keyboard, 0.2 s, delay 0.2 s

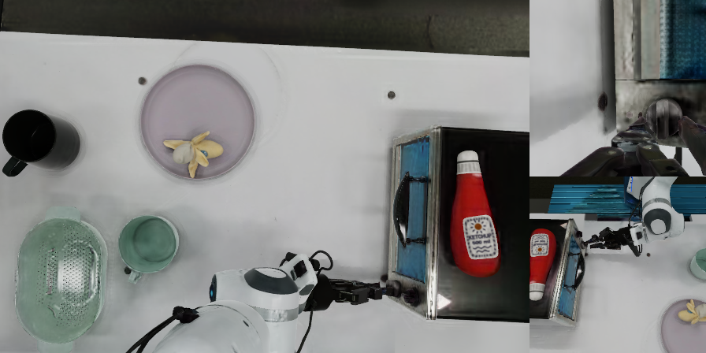R 297 981 -196, 92 38 -4, 38 -92 -3, 26. Camera 1054, 4 100 5, 100 -4 0

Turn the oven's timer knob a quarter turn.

> a36 r15 w3 z43
